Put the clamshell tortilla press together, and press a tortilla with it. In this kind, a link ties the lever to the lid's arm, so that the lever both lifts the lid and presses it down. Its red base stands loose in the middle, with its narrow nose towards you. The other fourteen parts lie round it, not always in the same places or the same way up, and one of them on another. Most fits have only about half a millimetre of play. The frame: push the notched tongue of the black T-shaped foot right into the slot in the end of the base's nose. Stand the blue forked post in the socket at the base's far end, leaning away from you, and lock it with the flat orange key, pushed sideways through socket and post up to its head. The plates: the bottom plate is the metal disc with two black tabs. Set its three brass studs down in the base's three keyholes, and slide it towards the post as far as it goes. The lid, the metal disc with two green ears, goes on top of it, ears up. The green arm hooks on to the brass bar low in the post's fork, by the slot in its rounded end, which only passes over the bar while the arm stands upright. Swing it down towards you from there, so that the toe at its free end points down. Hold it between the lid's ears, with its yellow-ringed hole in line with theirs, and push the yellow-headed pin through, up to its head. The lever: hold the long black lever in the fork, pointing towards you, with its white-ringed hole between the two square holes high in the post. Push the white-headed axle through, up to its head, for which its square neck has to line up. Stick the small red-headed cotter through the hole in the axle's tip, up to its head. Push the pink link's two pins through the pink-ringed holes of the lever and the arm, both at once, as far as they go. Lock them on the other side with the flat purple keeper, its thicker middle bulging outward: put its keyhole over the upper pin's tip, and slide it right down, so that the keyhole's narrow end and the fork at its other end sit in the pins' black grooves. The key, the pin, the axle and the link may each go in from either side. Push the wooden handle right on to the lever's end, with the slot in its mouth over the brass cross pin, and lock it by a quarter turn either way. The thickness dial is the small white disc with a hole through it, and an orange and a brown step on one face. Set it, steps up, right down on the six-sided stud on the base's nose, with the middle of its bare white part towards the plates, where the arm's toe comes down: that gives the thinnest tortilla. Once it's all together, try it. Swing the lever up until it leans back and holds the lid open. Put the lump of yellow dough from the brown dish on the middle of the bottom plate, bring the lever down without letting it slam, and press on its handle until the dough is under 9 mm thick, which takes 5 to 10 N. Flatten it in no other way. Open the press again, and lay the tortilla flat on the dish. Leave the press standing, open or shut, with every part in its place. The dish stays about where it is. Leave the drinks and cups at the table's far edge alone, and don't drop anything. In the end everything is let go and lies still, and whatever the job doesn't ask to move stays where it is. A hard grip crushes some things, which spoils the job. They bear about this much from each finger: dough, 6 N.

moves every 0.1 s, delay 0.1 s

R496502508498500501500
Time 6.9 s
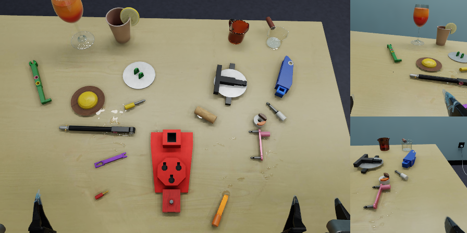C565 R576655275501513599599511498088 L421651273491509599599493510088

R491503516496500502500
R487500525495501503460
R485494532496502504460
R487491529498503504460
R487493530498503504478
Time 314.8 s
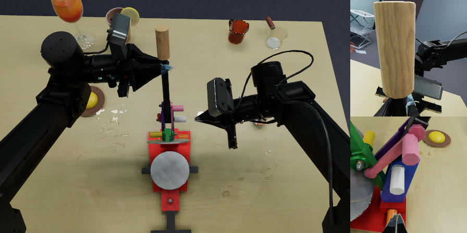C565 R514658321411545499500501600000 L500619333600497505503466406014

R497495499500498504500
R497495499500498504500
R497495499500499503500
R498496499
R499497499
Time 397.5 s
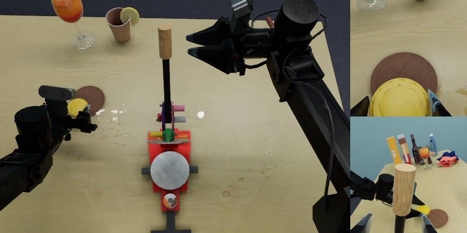C565 R507608337400498496495534594045 L436674340515553584598500482057

L507505517502504499500
L508506516502504499500
L509508514502504499500
L508507511501503499500
L508504508501503499500
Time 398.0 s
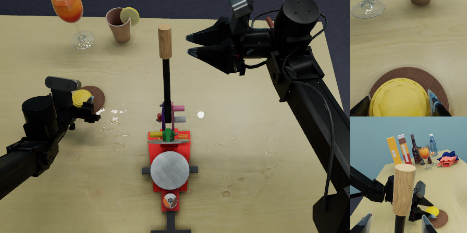C565 R507608337400498496495534594045 L436678348516551585598500481057

L506504505501503499500
L504507502
L504508502
L504508502
L504508501
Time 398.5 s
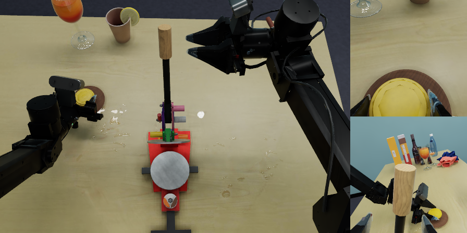C565 R507608337400498496495534594045 L437680349517550585598501480057

L504505501
L504502501
L504502500
L504501500
L504501500
L504501500
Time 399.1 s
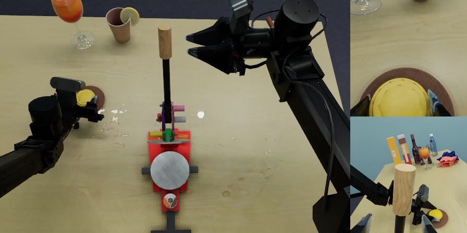C565 R507608337400498496495534594045 L437682350517550585598501480057

L504501500
L502500500
hold
hold
hold
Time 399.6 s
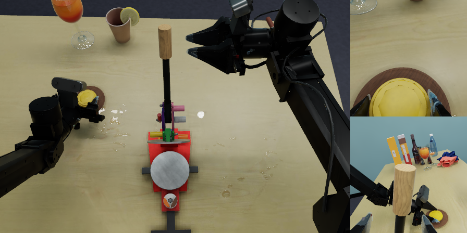C565 R507608337400498496495534594045 L438682350519550585598500478057

hold
L500501500
L501502500501500501500
L501505499
L500508499
L500509499
L500506499
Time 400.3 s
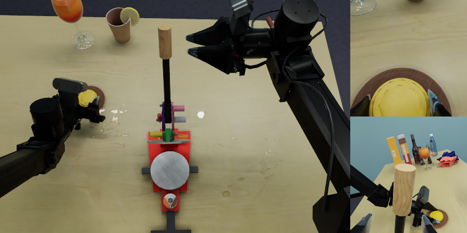C565 R507608337400498496495534594045 L438683350519549585597501477057

L500503499
L500502499
L500502498
L499502498
hold
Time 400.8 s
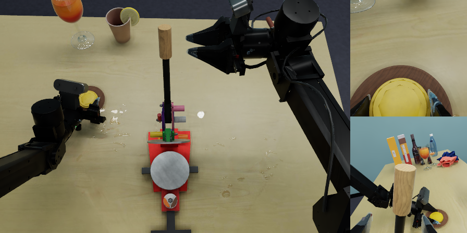C565 R507608337400498496495534594045 L439684350519549585597501477057

hold
hold
L499500500500500500512
L500500500500500500512
L500500500500500500508
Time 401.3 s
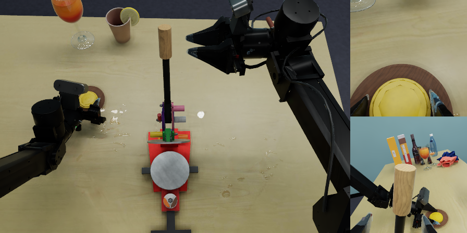C565 R507608337400498496495534594045 L438684350519549585597501478064

hold
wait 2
L500498498
L499497496
L498494490
L496490485
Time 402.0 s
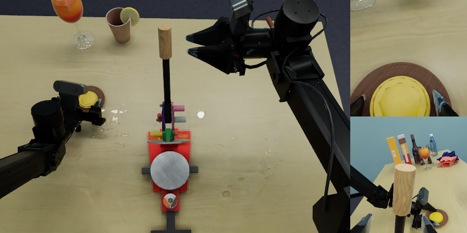C565 R507608337400498496495534594045 L438684348519549585598501478067

L498486480501502499500
L501484476501505499500
L509484471501510499500
L515483468502514498500
L513489478501511498500
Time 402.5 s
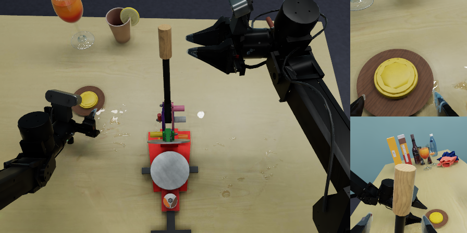C565 R507608337400498496495534594045 L439678337524549584596500472067

L515490478501513498500
L517488473502515498500
L517489475501514498500
L518489474502515498500
L519489469502516498500
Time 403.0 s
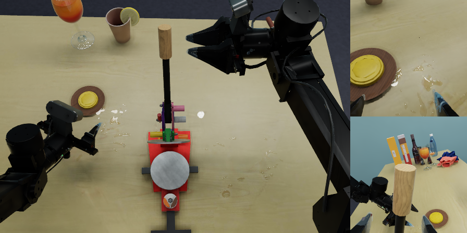C565 R507608337400498496495534594045 L445673327541546579589499454067

L517491473501514498500
L518490473502515497500
L519490469502516497500
L517491472502514497500
L517489472502515497500
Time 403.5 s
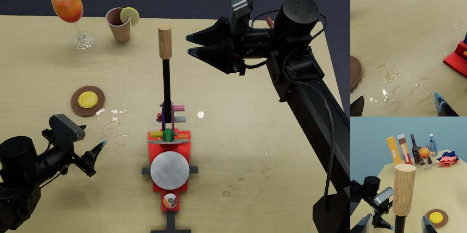C565 R507608337400498496495534594045 L453669314559541570577498436067

L519489468502516497500
L517490472502514497500
L517491472502514496500
L517491471502514496500
L518491471502515496500
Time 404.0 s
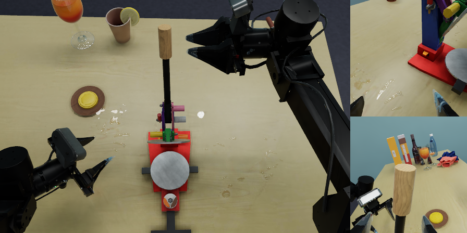C565 R507608337400498496495534594045 L459664303572536559563499423067

L512494481501510497500
L509496484501508498500
L509496484501507498500
L510495483501508497500
L509495486500507497500
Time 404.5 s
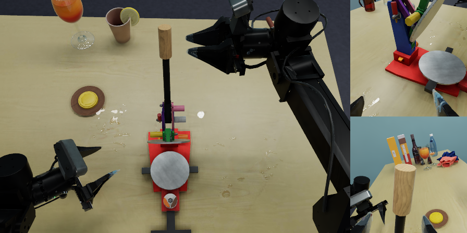C565 R507608337400498496495534594045 L464661296580531551553500415067

L507496488500506498500
L507496489500506498500
L506497489500506498500
L506497489500506498500
L506498489500505498500
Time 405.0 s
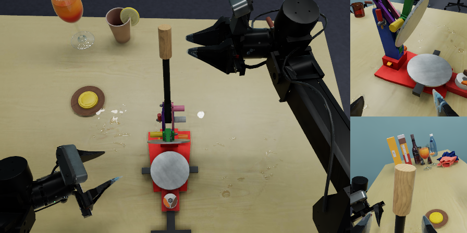C565 R507608337400498496495534594045 L466659292584529546548501412067

L505499491499504499500
L504499494499503499500
L503499496
L503499497
L502499497
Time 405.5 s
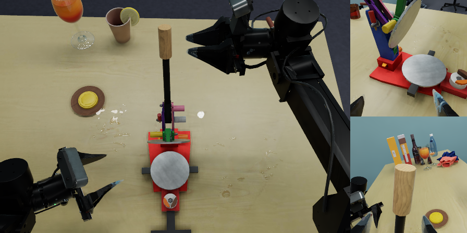C565 R507608337400498496495534594045 L467659291585528544546501411067

L502499497
L502499497
hold
hold
hold
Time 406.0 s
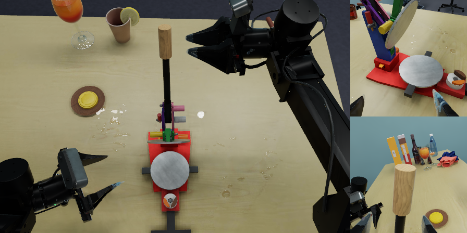C565 R507608337400498496495534594045 L468659290586528543544500410067

hold
hold
hold
hold
hold
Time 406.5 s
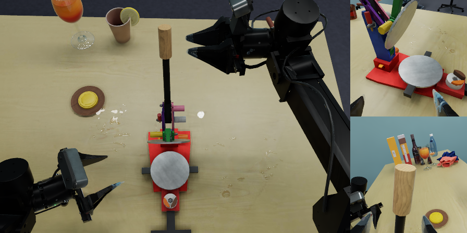C565 R507608337400498496495534594045 L468659290586528543544500410067

hold
hold
hold
hold
hold
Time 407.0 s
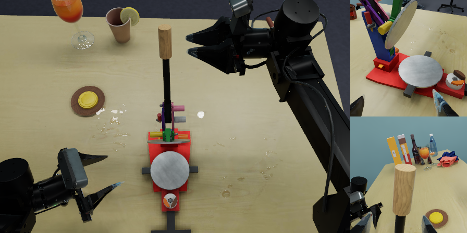C565 R507608337400498496495534594045 L468659290586528543544500410067

done
